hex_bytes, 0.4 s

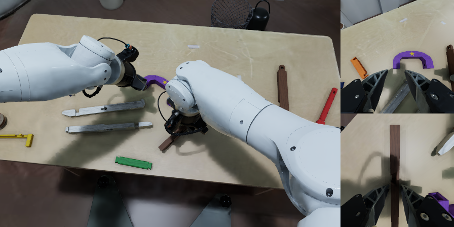R 52 725 287, 0 100 -1, -70 1 72, 26. L -104 665 421, 29 87 40, 80 0 -60, 38. Camera 745, 0 91 41, 100 0 0

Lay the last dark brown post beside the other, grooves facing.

71475A62C7E87BE7566B9800800800800800800803
